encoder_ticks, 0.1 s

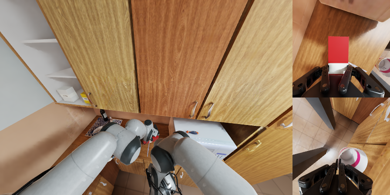R joints 35 91 3 -109 3 204 -77, 280 -73 -20, 3 6 -100, 94 32 5, 7. L joints -34 84 5 -71 -14 164 52, 609 -29 112, 15 -8 -98, -95 -29 -12, 55. Camera 71 -9 1068, 82 3 -57, 2 -100 -2
2448,3083,2083,804,2077,4366,1172,7,1664,3002,2104,1240,1892,3914,2641,55

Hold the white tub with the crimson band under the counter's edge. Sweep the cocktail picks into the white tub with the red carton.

2533,3116,2073,890,2136,4328,1198,0,1709,3030,2072,1300,1946,3892,2769,30
